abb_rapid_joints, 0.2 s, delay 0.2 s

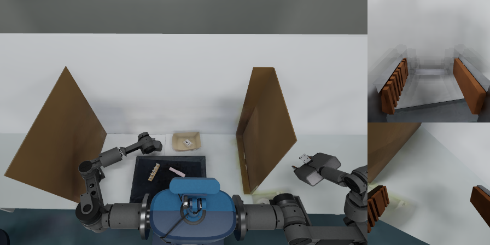R joints 75 0 -113 106 126 -11, 218 -486 377, 58 -1 -81, 50 -79 37, 68. L joints 7 64 -86 -73 78 -53, 462 236 16, 23 -4 -97, -16 -99 0, 39. Camera -152 32 1233, 56 0 -83, 1 -100 0
T_ROB_R: MoveAbsJ [74.7,-0.2,-112.6,106.3,126.1,-10.6], vmax, fine, tool0;
T_ROB_R: g_MoveTo 68.0;
T_ROB_L: MoveAbsJ [7.1,64.0,-86.3,-72.9,77.9,-53.1], vmax, fine, tool0;
T_ROB_L: g_MoveTo 38.6;

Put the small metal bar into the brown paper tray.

T_ROB_L: MoveAbsJ [7.9,63.8,-86.5,-71.9,77.6,-53.4], vmax, fine, tool0;
T_ROB_L: g_MoveTo 37.4;
